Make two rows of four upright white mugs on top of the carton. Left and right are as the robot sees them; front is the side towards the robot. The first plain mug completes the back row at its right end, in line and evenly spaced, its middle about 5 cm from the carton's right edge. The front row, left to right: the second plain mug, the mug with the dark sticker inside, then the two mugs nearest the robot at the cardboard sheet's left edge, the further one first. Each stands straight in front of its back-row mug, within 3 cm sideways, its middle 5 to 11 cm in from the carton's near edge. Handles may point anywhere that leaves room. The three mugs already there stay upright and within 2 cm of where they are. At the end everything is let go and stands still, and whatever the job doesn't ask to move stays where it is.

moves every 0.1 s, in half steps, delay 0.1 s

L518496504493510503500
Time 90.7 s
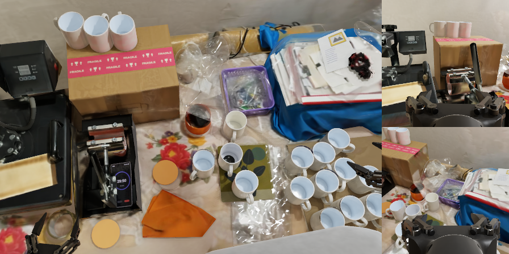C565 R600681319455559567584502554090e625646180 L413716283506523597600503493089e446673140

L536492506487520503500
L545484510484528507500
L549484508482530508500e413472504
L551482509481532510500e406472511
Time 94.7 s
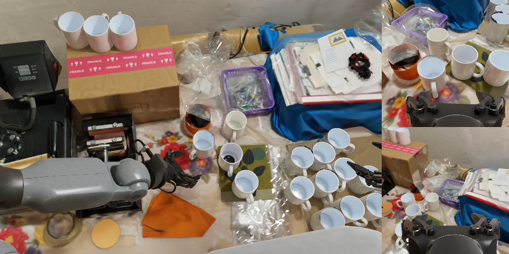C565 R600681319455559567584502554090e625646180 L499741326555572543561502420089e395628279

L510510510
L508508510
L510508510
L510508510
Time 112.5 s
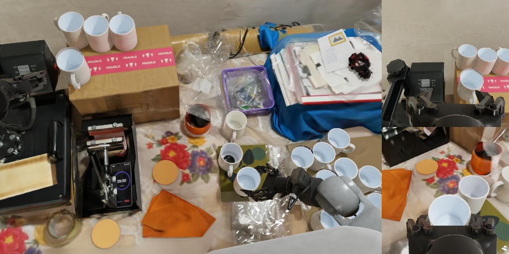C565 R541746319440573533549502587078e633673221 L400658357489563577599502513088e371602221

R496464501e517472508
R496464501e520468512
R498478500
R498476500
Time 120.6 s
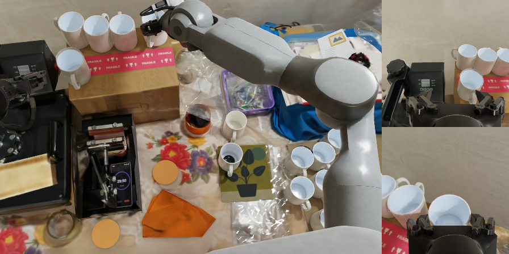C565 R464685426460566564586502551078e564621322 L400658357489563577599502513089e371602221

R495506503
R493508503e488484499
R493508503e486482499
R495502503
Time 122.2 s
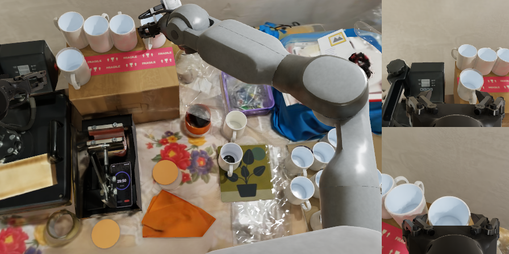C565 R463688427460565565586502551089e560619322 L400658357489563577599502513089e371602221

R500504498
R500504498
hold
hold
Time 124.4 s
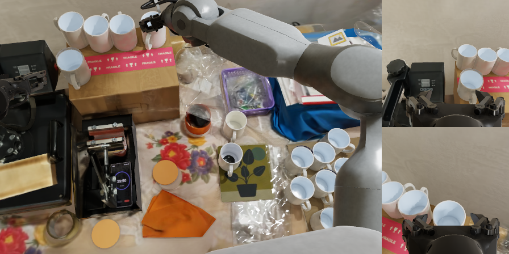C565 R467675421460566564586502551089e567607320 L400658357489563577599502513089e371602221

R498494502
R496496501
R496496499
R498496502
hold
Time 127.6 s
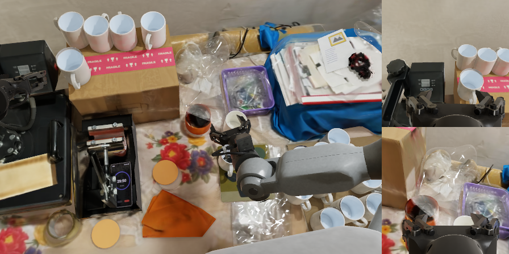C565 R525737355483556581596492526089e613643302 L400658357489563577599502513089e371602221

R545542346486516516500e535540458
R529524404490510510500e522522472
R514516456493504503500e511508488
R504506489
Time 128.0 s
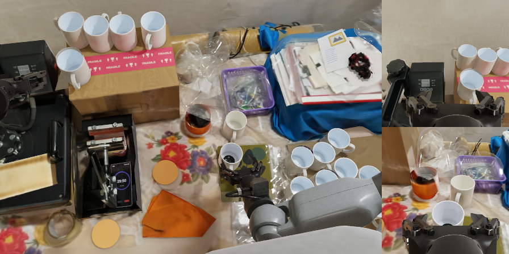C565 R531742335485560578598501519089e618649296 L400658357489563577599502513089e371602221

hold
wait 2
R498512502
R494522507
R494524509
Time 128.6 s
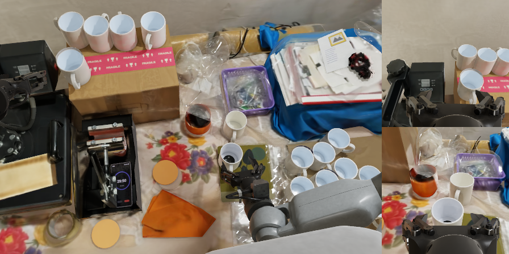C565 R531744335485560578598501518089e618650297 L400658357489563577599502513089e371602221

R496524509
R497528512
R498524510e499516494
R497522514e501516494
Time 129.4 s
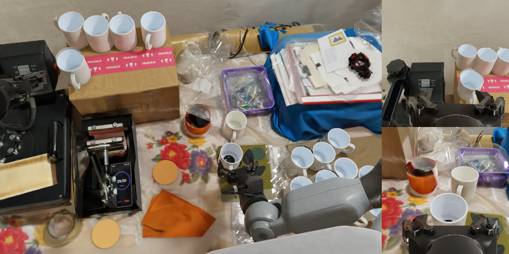C565 R530753340485560578598501518089e615655298 L400658357489563577599502513089e371602221

R495516523
R496512518
R497510512
R499506506500500500471e503506495
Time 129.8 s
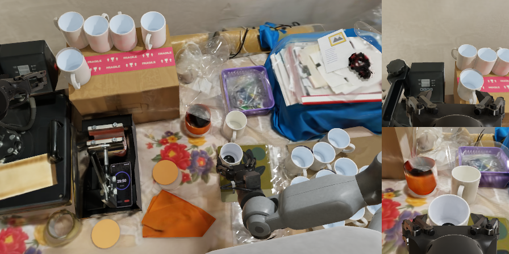C565 R529755344485560578598501518089e614656298 L400658357489563577599502513089e371602221

R499502504500500500471e506504493
R502502500500500500480
R502502500500500500483
R502502500500500500483
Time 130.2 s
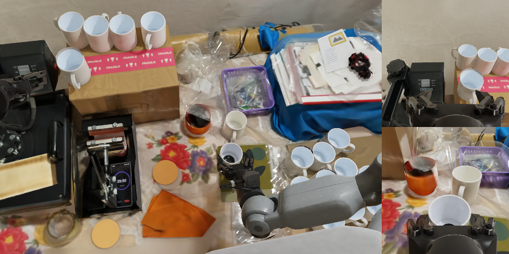C565 R529755344484560578598501518078e614657298 L400658357489563577599502513089e371602221

R502502500500500500483
R502490500
R502478500
R500480502
R495474503
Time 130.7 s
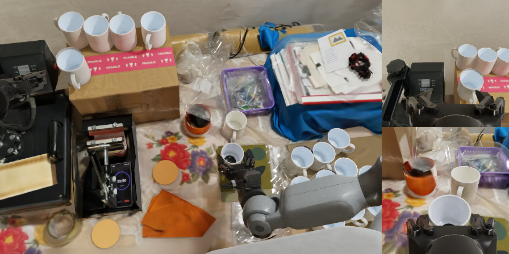C565 R529754344485561578598501518078e615656297 L400658357489563577599502513089e371602221

R495468503
R495462505
R497462505
R497474503
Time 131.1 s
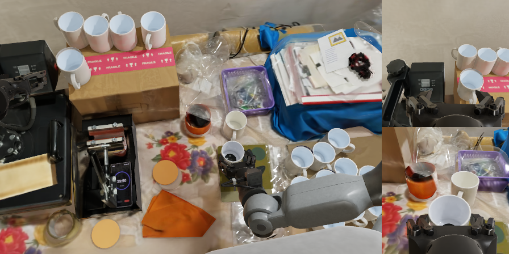C565 R529749344485561578598501518078e617653297 L400658357489563577599502513089e371602221

R495472503
R495468503
R495460505
R497460503
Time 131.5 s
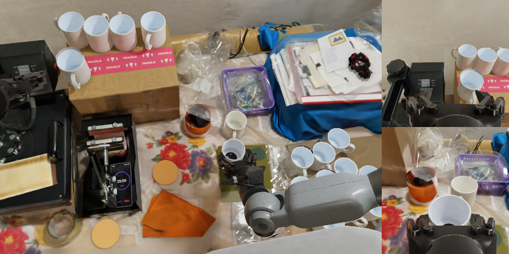C565 R529744344485561578598501518078e618651296 L400658357489563577599502513089e371602221

R497472503
R495474503
R495468503
R495460503
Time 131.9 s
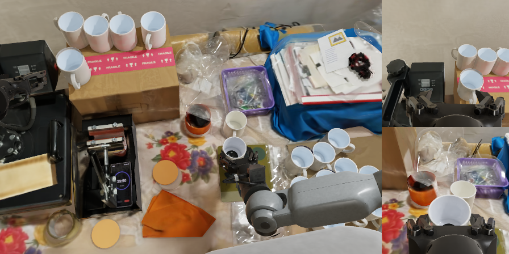C565 R529740343485561578598501518078e620649295 L400658357489563577599502513089e371602221

R495460505
R497474503
R495472503
R498468502
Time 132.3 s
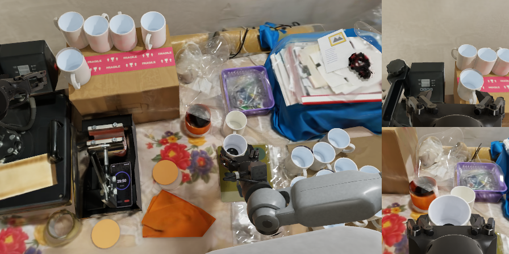C565 R529735343485561578598501518078e621647294 L400658357489563577599502513089e371602221

R495460505
R497460505
R495472503
R495484503
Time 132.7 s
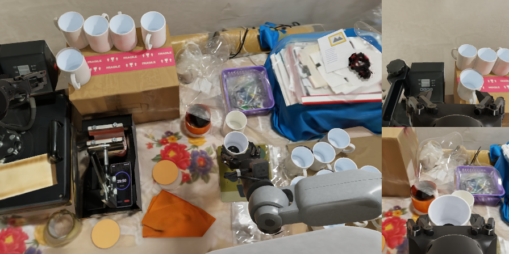C565 R529730344485561578598501518078e623645293 L400658357489563577599502513089e371602221

R496492501
R495492503
R495492503
R496492501
R496494501
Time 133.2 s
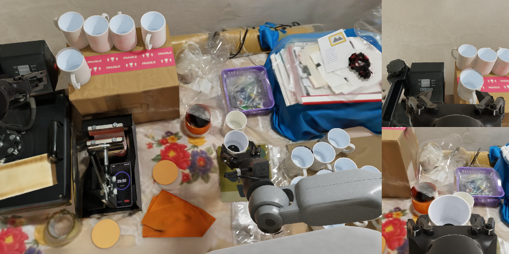C565 R529729344485560578598501518078e623644293 L400658357489563577599502513089e371602221

R498496502
hold
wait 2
R472484516502492500490e492494510
R397440554506476501490e465480540
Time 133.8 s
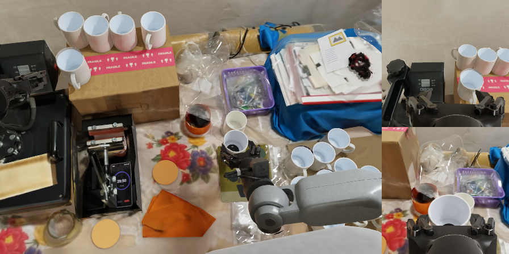C565 R527728344483561578598501521078e620642296 L400658357489563577599502513089e371602221

R307376590509456504490e429460575
R242314588513442507490e403432592
R333362554513464507490e433450557
R340358521511464506490e430442549
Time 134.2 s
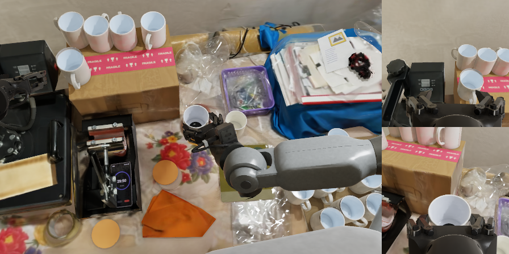C565 R490702358458555572587501550078e608634307 L400658357489563577599502513089e371602221

R333366487502458498490e423430545
R349352488509464504490e431434536
R432428494505484503490e468468516
R487486503
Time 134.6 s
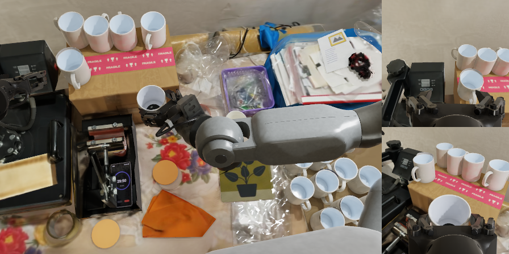C565 R466682355443555562574500568078e598625313 L400658357489563577599502513089e371602221

R501502504
R501502504
R501500504
R501500504
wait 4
R494500507e495500503
R475498523502496500490e482502508
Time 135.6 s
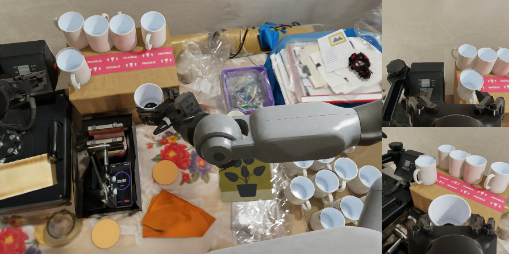C565 R466682356443555562574500567078e596624314 L400658357489563577599502513089e371602221

R449496546503492503490e466504515
R430496567503488503490e453506521
R420498577504486501490e440508524
R415498582504486501490e431510524
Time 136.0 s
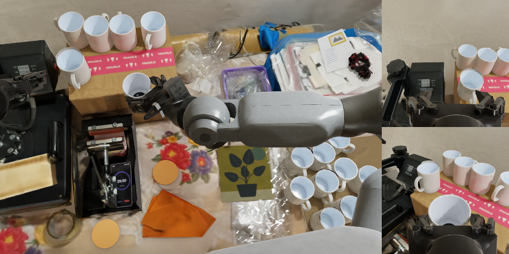C565 R454682368438553558568499574078e589625317 L400658357489563577599502513089e371602221

R415502580502486500490e428510523
R423506575502486500490e428510519
R433508565500488500490e431512516
R446510554498490498490e440512512
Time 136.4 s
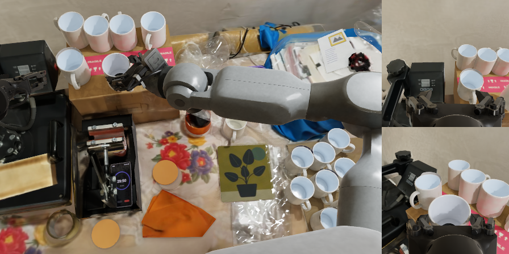C565 R439683383432552551559499581078e576626321 L400658357489563577599502513089e371602221

R459508538500492498490e451508508
R473504523e471506504
R488504508e485504501
R494502499
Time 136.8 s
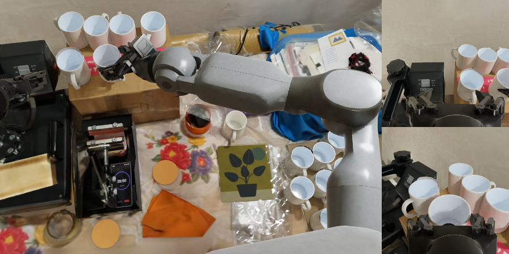C565 R433684389430553549556498583078e569628322 L400658357489563577599502513089e371602221

R497500497
hold
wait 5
R493502505
R488504510
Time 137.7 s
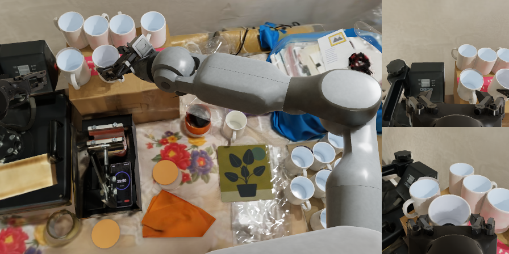C565 R433684389430552549556498583078e568628322 L400658357489563577599502513089e371602221

R484506509
R484506507
R487506505
R489506506
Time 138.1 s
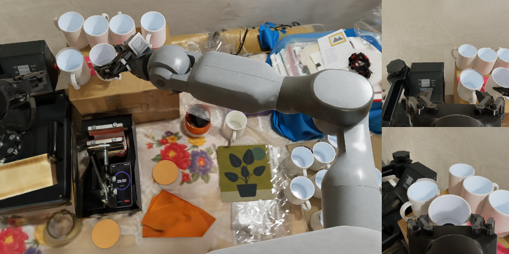C565 R430685391430553549556498583078e565628323 L400658357489563577599502513089e371602221

R491506506e485490501
R491506506e485488501
R491504506
R491502506
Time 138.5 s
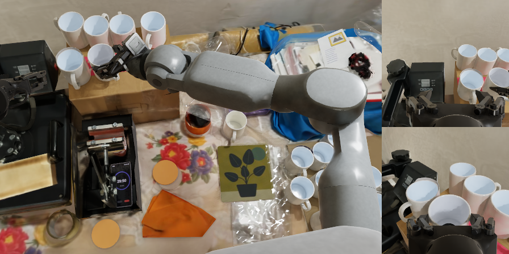C565 R428686392430553549556498583078e562628323 L400658357489563577599502513089e371602221

R493504503
R495506503
R495508503
R497506503
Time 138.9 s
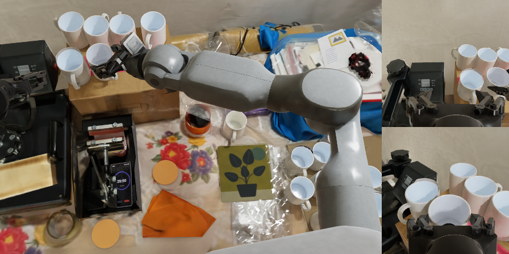C565 R427687393430553549556498583078e561628323 L400658357489563577599502513089e371602221

R498508500
R500510500
R500512500
R500510500
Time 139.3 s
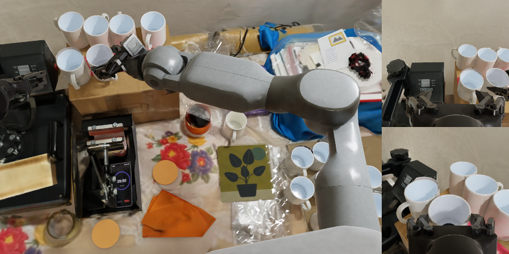C565 R427689393430553549556498583078e561629323 L400658357489563577599502513089e371602221

R500508500
R500506500500500500514
R500506500500500500513
R500504500500500500510
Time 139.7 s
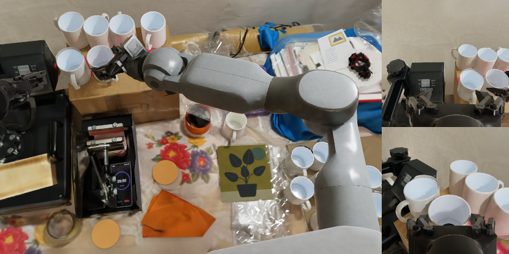C565 R427689393430552549556498583086e560629323 L400658357489563577599502513089e371602221

R500506498
R502506498
R502508498
R502506498
R502506498
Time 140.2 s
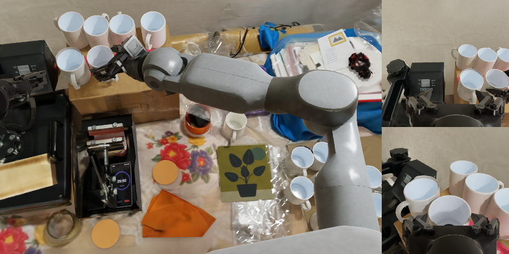C565 R427689393430552549556498583089e560629323 L400658357489563577599502513089e371602221

R500502500
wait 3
R505492497
R507482495
R509472494
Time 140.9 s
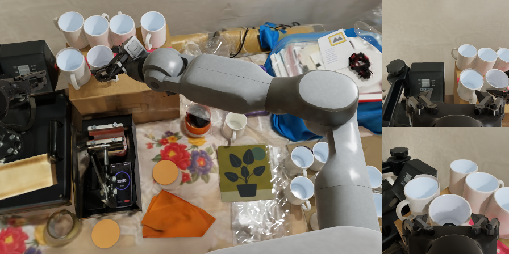C565 R427689392430553549556498583089e561629323 L400658357489563577599502513089e371602221

R511468496
R511468494
R509474496
R509472496
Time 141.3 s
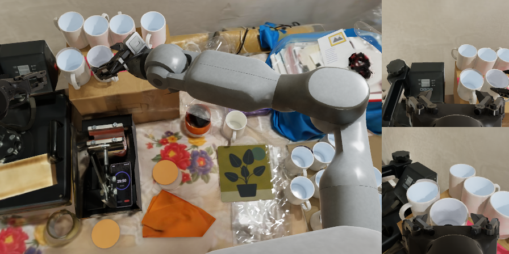C565 R429684391430553549556498583089e564626323 L400658357489563577599502513089e371602221

R509472494
R511468494
R511468494
R511468494e513468497
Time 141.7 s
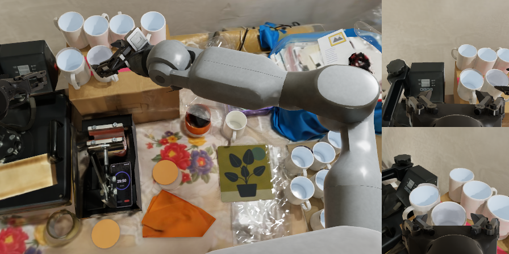C565 R431679390430553549556498583089e567623322 L400658357489563577599502513089e371602221

R511468494e511464496
R509478498
R504490501
hold
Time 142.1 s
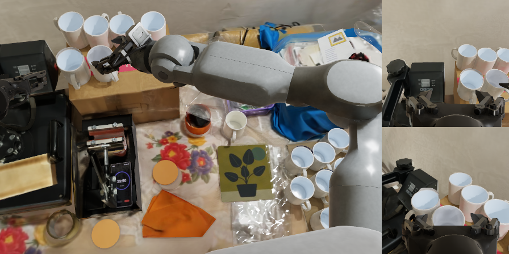C565 R433675389430553549556498583089e569619322 L400658357489563577599502513089e371602221

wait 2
R510498500498502500500e508500500
R539500498496506501500e534504495
R577502492492512500500e568510490
R614506485490516500500e598516480
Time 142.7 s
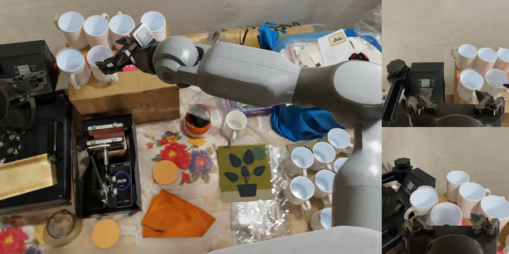C565 R440675388433554550560500580089e576620320 L400658357489563577599502513089e371602221

R636502474490518500500e619520468
R653500463490520500500e632522455
R659496452490520498500e633522443
R657494446493520496500e627522433
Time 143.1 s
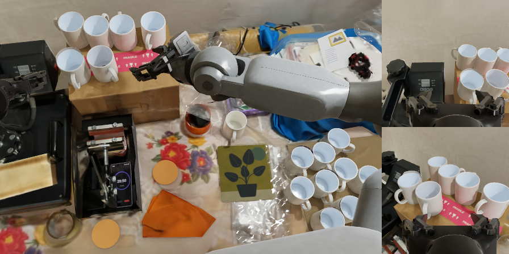C565 R468676380441559555570505571089e598624313 L400658357489563577599502513089e371602221

R643492443497518497500e614520428
R621494442499514496500e595518430
R596496453499510496500e572514442
R558496469500506498500e543508462
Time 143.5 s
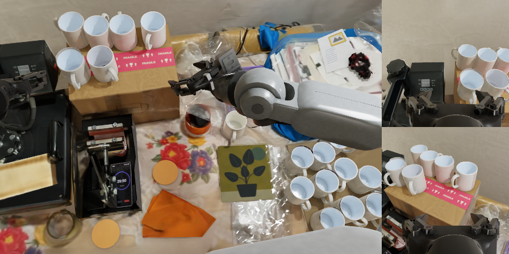C565 R492674369449562560577503563089e616627302 L400658357489563577599502513089e371602221

R525498489e518504483
R505500495
hold
hold
